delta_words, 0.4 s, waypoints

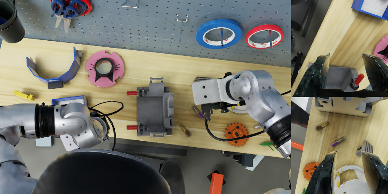R 161 641 149, -31 95 3, -14 -8 99, 31. L -122 716 95, 2 96 27, -40 -24 88, 45. Camera 811, 0 97 23, 100 0 0

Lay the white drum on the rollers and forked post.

R right 95 down 7 away 23 tipaway 9 ccw 10 tipright 34 L left 44 up 7 away 27 tipnear 14 ccw 35 tipright 13 open 1
